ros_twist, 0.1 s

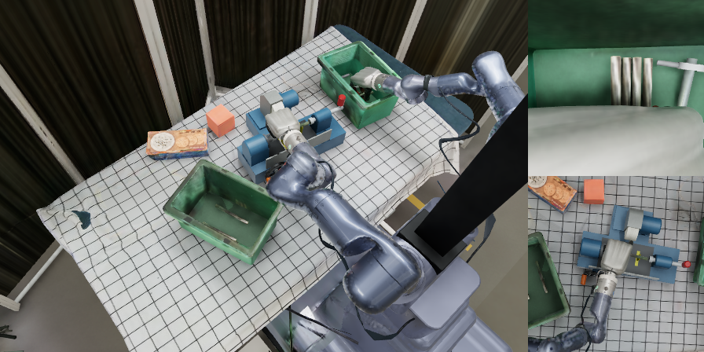R 514 -413 28, -3 18 -98, 98 -18 -7, 8, tips -10 98 110, -28 108 139, -27 72 89, -41 85 76, -54 84 63. L 517 -59 115, 9 -44 -89, 92 -31 24, 9, tips -1 102 105, 17 116 133, 22 85 85, 38 88 75, 62 88 84. Camera -26 490 1081, 41 -34 -85, -63 -77 0

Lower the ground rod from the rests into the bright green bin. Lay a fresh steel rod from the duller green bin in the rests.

right_twist: {linear: {x: 0.000, y: 0.000, z: 0.000}, angular: {x: 0.00, y: 0.00, z: 0.00}}
right_gripper: {position: 0.000}
right_thumb: {thumb_x: 0.000, thumb_y: 0.000, thumb_z: 0.000}
right_index: {index_x: 0.000, index_y: 0.000, index_z: 0.000}
right_middle: {middle_x: 0.000, middle_y: 0.000, middle_z: 0.000}
right_ring: {ring_x: 0.000, ring_y: 0.000, ring_z: 0.000}
right_little: {little_x: 0.000, little_y: 0.000, little_z: 0.000}
left_twist: {linear: {x: -0.006, y: -0.002, z: -0.003}, angular: {x: 0.00, y: 0.00, z: 0.00}}
left_gripper: {position: 0.000}
left_thumb: {thumb_x: 0.000, thumb_y: 0.000, thumb_z: 0.000}
left_index: {index_x: 0.000, index_y: 0.000, index_z: 0.000}
left_middle: {middle_x: 0.000, middle_y: 0.000, middle_z: 0.000}
left_ring: {ring_x: 0.000, ring_y: 0.000, ring_z: 0.000}
left_little: {little_x: 0.000, little_y: 0.000, little_z: 0.000}
